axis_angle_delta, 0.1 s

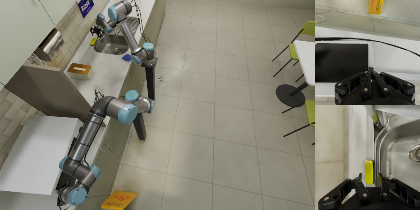R 714 -497 82, 53 1 -85, -85 -1 -53, 58. L 223 1060 226, 69 9 -71, -14 99 -1, 2. Camera -353 928 1293, 10 -47 -87, -98 -21 0

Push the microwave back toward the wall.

right position: 0.0 0.0 0.0; rotation: -0.19 0.01 -0.98 0.1; gripper: 5.8
left position: -0.7 0.0 0.1; rotation: -0.38 -0.35 0.86 0.1; gripper: 0.1
